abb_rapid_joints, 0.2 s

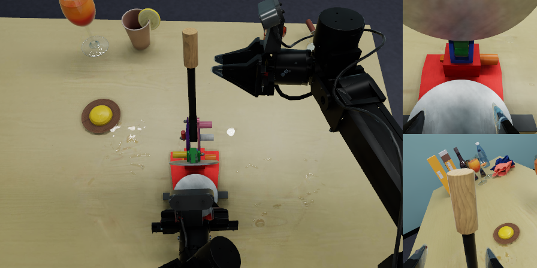R joints 11 122 111 -3 -73 16, 493 -45 298, 11 99 -7, 84 -12 -52, 45. L joints -60 110 54 15 -51 -37, 335 0 51, 90 -1 -43, 1 -100 3, 58. Camera 158 -11 746, 42 0 -91, -1 -100 0
T_ROB_R: MoveAbsJ [11.2,121.8,110.7,-2.9,-72.7,16.4], vmax, fine, tool0;
T_ROB_R: g_MoveTo 45.4;
T_ROB_L: MoveAbsJ [-59.6,110.4,53.8,14.8,-51.2,-37.4], vmax, fine, tool0;
T_ROB_L: g_MoveTo 57.7;

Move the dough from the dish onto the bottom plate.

T_ROB_R: MoveAbsJ [11.3,126.0,116.6,-0.8,-76.8,15.6], vmax, fine, tool0;
T_ROB_R: g_MoveTo 46.8;
T_ROB_L: MoveAbsJ [-59.7,110.4,53.7,14.7,-51.4,-37.4], vmax, fine, tool0;
T_ROB_L: g_MoveTo 56.0;
